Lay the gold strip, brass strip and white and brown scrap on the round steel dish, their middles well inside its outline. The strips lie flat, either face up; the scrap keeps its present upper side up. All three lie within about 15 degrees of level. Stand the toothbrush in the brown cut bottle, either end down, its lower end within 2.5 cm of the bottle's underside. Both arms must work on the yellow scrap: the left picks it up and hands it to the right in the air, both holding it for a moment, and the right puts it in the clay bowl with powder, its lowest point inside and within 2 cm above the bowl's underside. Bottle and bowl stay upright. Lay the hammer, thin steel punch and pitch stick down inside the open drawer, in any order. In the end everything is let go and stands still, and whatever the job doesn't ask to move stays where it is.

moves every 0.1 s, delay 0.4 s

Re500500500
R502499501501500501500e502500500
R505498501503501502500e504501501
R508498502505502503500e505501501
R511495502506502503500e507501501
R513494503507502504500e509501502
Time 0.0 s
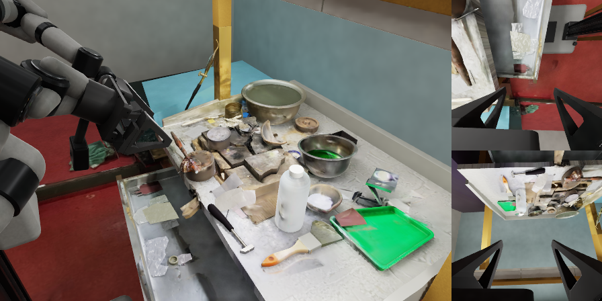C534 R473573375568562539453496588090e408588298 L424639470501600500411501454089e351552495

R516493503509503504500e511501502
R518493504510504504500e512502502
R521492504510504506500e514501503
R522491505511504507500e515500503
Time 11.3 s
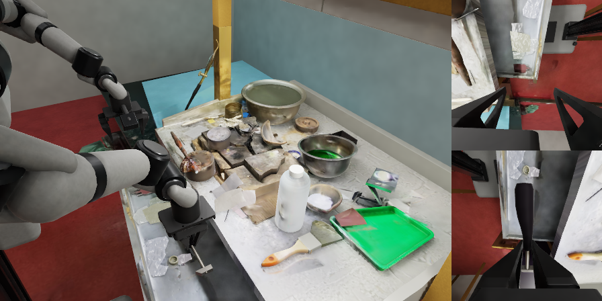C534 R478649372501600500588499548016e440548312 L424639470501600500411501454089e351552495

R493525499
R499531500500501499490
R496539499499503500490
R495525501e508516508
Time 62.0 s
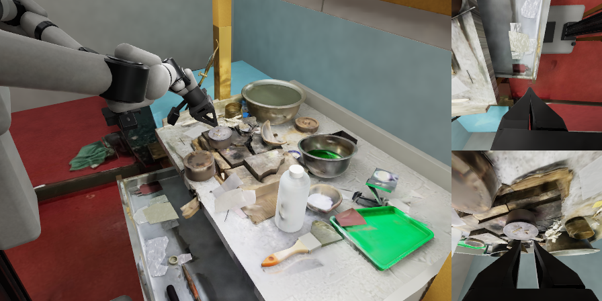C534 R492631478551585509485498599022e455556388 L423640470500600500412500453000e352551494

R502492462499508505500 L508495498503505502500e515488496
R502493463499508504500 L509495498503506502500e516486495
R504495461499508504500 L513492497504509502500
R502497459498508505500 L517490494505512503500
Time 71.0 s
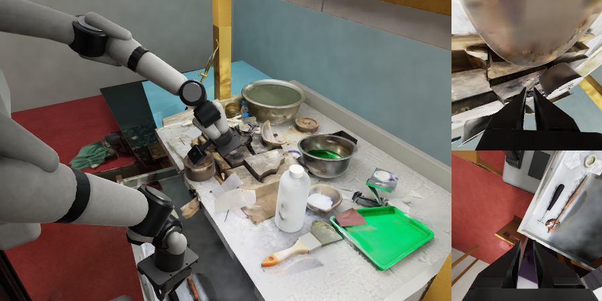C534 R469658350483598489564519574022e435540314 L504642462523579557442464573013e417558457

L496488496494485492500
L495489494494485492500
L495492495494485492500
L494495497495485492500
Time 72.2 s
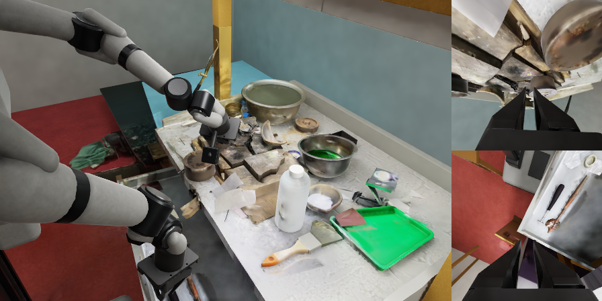C534 R469658350483598489564519574022e435540314 L500636459516585550405501530013e413558464

L503506504
L503506504500499499500
L503506503
L504504502
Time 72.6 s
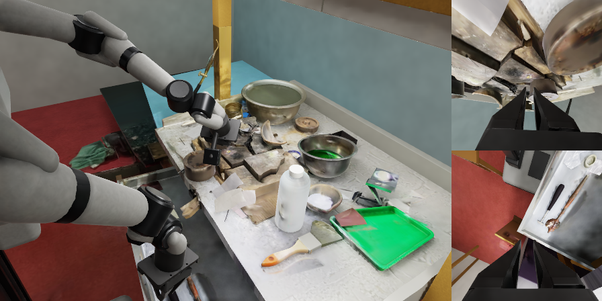C534 R469658350483598489564519574022e435540314 L500639461516586549404502528013e413560464

L503501501
L503500500
L503500500
L503500500
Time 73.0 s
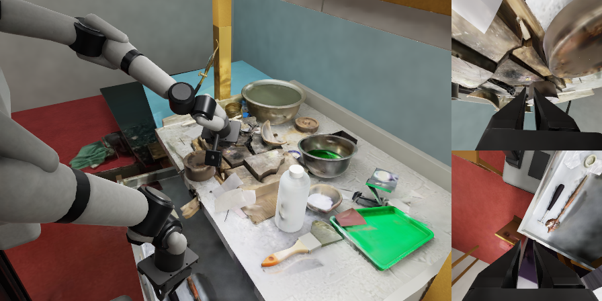C534 R469658350483598489564519574022e435540314 L500641462515586549403502526013e414561464

L503500500
L502500500
hold
hold
hold
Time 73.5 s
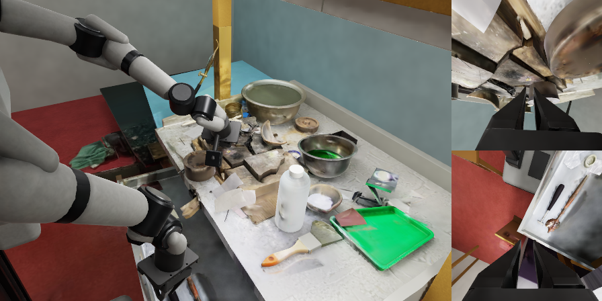C534 R469658350483598489564519574022e435540314 L501641462516586549404503526013e414562464

hold
L502505503
L503509504
L502511504
L502509502
L502506501
L501505501
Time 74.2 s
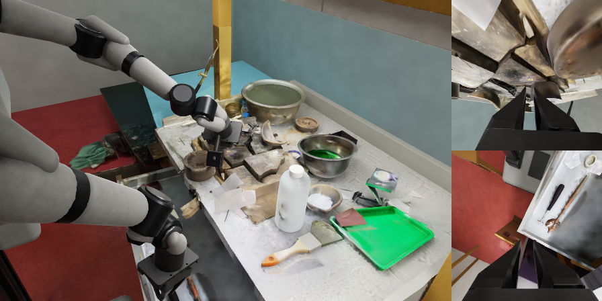C534 R469658350483598489564519574022e435540314 L502642463516585550404503526013e414562463

L501505501
L501505502
L501505502
L501503501
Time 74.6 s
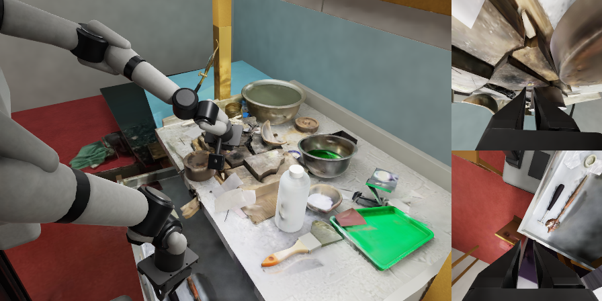C534 R469658350483598489564519574022e435540314 L502646465516585550404503526013e415565462

hold
hold
hold
hold
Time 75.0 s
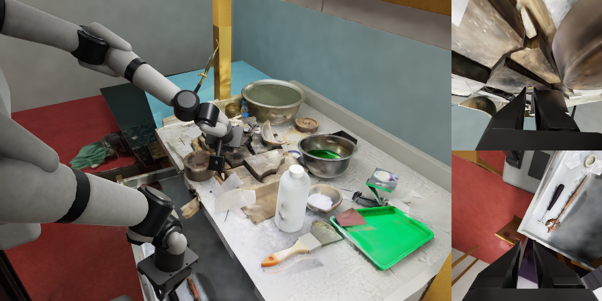C534 R469658350483598489564519574022e435540314 L503647466516585550404503526013e415566462

L500501499499500499495
L500502499499500499495
L499502500500500500495
L499502500500500500495
L499502500500500500495
L498502500500499501495
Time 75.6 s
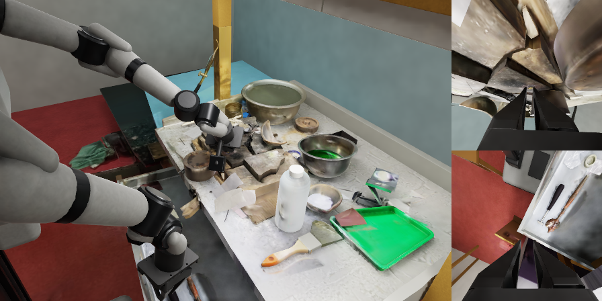C534 R469658350483598489564519574022e435540314 L503647465517585549404504527009e415566462

L498502500500500501495
L498502500500500500495
L498501500500499500506
hold
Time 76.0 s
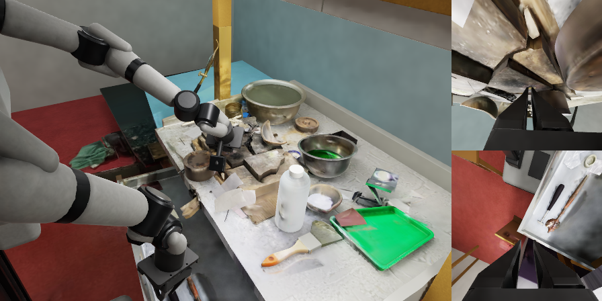C534 R469658350483598489564519574022e435540314 L503647465517585549404504527005e415566462

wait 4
L499498499
L499494498
L499487496
L499481496501501500500
L499466498503506498500
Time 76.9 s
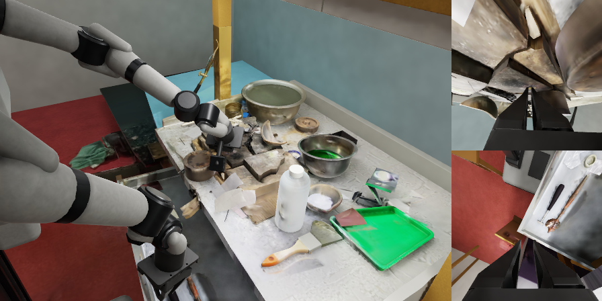C534 R469658350483598489564519574022e435540314 L503647465517585549404505526005e415566462

L497457499505510496500
L496456520507512495500
L495460540508514494500
L495482540507510496500
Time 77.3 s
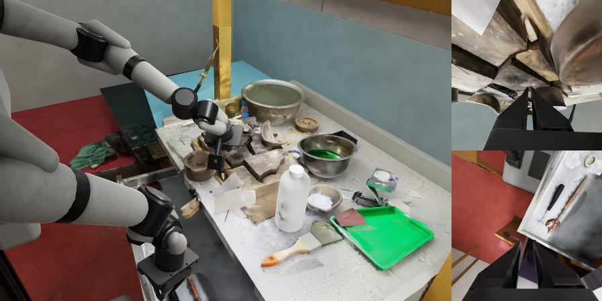C534 R469658350483598489564519574022e435540314 L502642462519585549405504530005e413561465

L497499529505504497500
L501508509502504499500
L501508504501504499500
L501504507502503498500
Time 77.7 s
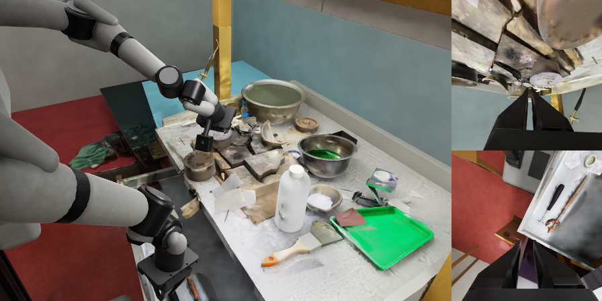C534 R469658350483598489564519574022e435540314 L500629469532580551411507545005e407552471

L501503508502503499500
L501501506
L502501505
L502502503
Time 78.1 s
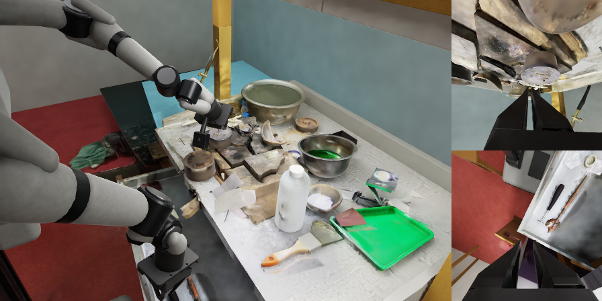C534 R469658350483598489564519574022e435540314 L499632474535578551413507549005e404552474

L502504502
L502504501
L502502501
L502500501
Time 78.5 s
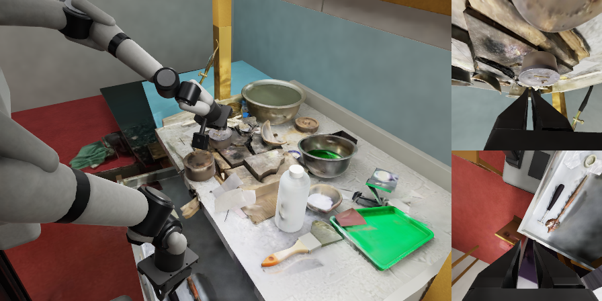C534 R469658350483598489564519574022e435540314 L499634476536578552414507550005e404553474

L503497502
L503497502
L503497501
L503497501
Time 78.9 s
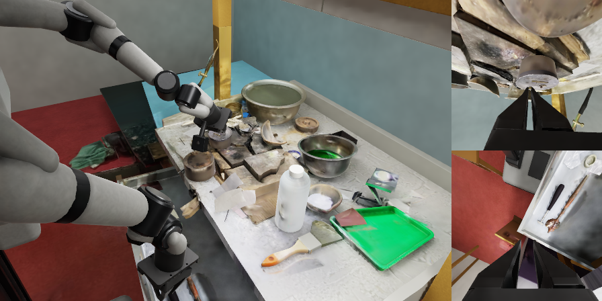C534 R469658350483598489564519574022e435540314 L499636476536578552414506550005e404554474

L502497501
L501498501
hold
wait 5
L500500500500500500514
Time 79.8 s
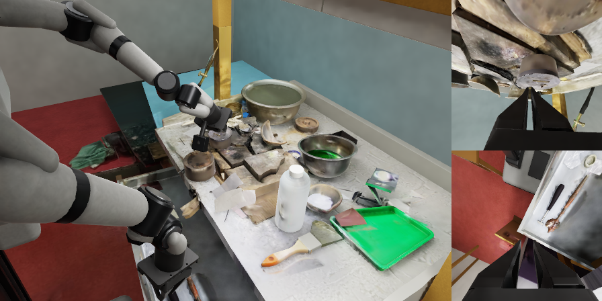C534 R469658350483598489564519574022e435540314 L499635476536577552414506551005e404554474

L500500500500500500513
L500500500500500500509
hold
hold
hold
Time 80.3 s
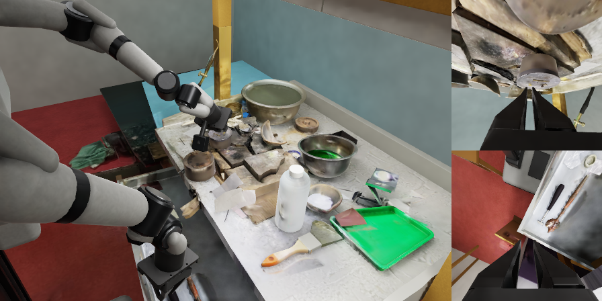C534 R469658350483598489564519574022e435540314 L499635476537577552414506551016e404554474

L500497499
L499493499
L496488498499499500500
L493484496498498500500
L484486501493491501500
L478488506488486502500
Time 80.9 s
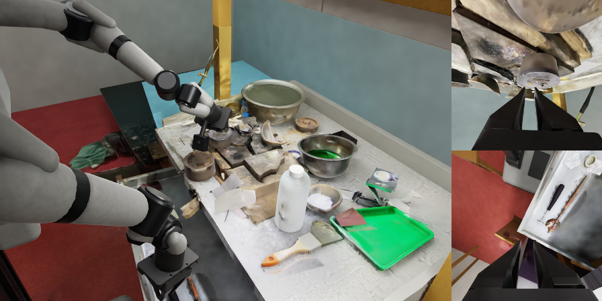C534 R469658350483598489564519574022e435540314 L500634476537577552414507551017e404553474

L475495512486483502500
L474500515487483502500
L474507513486484503500
L474512511485484503500
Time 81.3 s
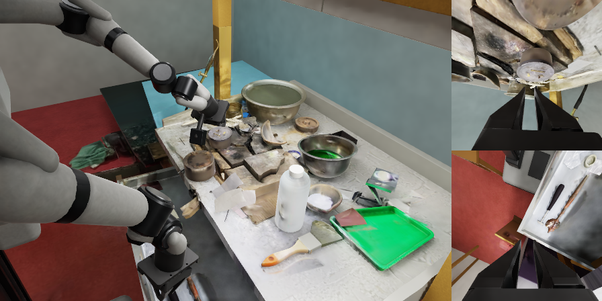C534 R469658350483598489564519574022e435540314 L495629476532581548410510543017e400550477

L474513512486483503500
L474513512486483503500
L475512511485484503500
L475512511485484502500
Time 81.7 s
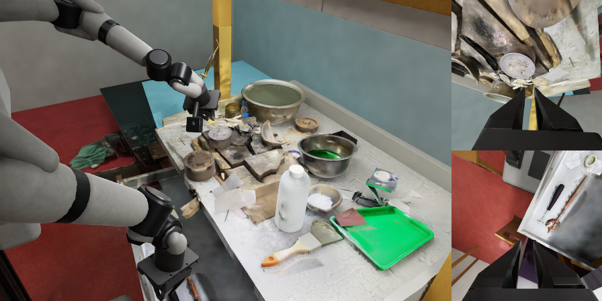C534 R469658350483598489564519574022e435540314 L487629481523588541404515523017e395549481

L475513511485484502500
L476515510485484502500
L478516510486484502500
L479517509486484502500
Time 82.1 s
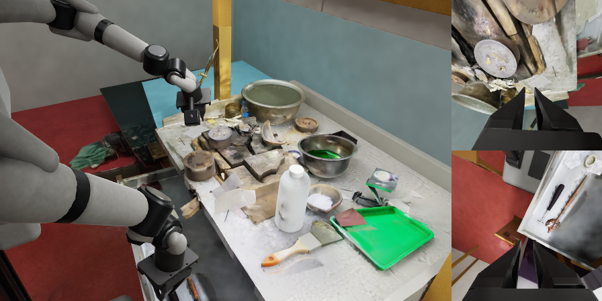C534 R469658350483598489564519574022e435540314 L477633487512596525401514495017e388551486

L482519507486485502500
L486519506487486502500
L489515505490489501500
L493513502494494501500
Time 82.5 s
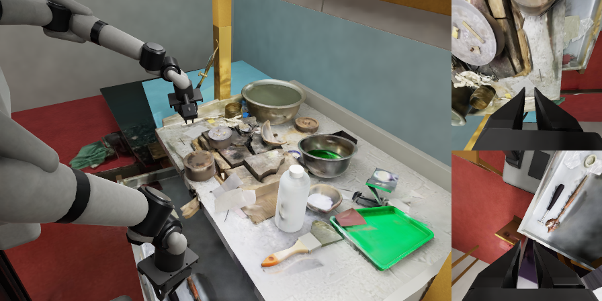C534 R469658350483598489564519574022e435540314 L468639492506599508404508472017e383555490

L496512500497497500500
L498511499497497500500
L499509498497498500500
L500507499497498500500
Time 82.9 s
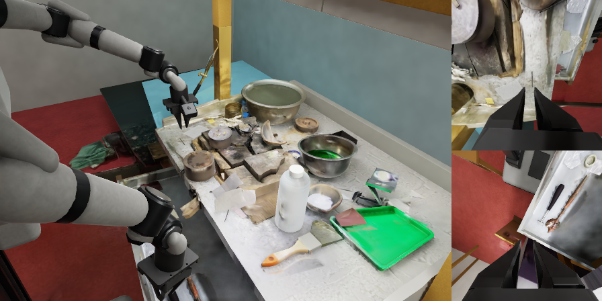C534 R469658350483598489564519574022e435540314 L464644494504600497409503459017e380558492

L500505497497498500500
L500505496497499500500
L500506497
L500506497498499499500
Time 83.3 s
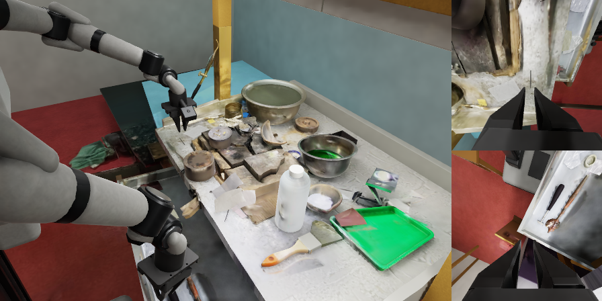C534 R469658350483598489564519574022e435540314 L463649496504600496411501455017e380561492

L501503496
L501501496
L501500497
L501500497
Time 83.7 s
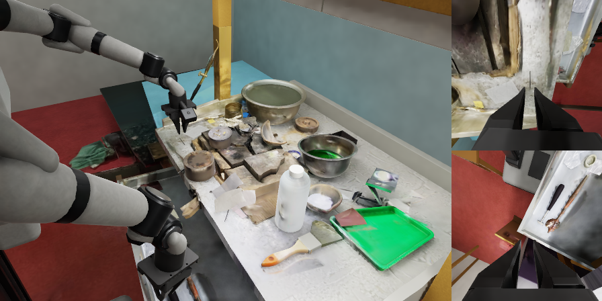C534 R469658350483598489564519574022e435540314 L462651496504600495411501455017e380562492

L501500497
L501500498
hold
hold
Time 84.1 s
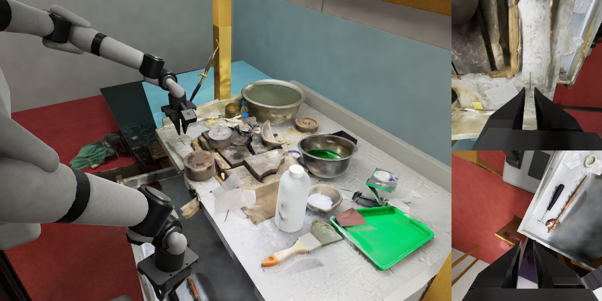C534 R469658350483598489564519574022e435540314 L462651495504600494411501454017e380562492

L500507499
L499512500
L499514500
L499511502
L500508502
L500506503
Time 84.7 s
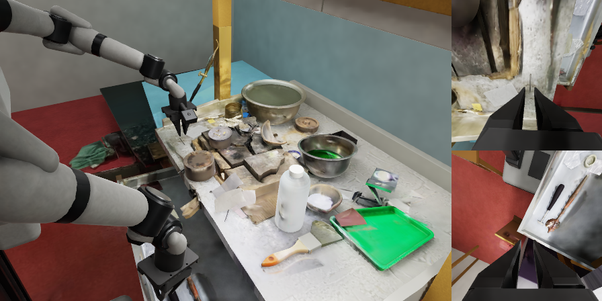C534 R469658350483598489564519574022e435540314 L463653494505600493411501454017e380563492

L500504503
L501505503
L501505503
L501506502
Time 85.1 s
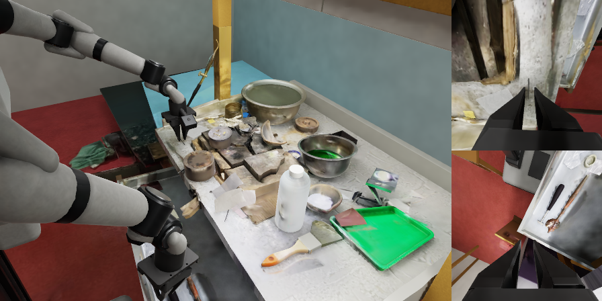C534 R469658350483598489564519574022e435540314 L462656494504600492411500454017e380565492

L500505503
L501502503
L500502503
L500502503
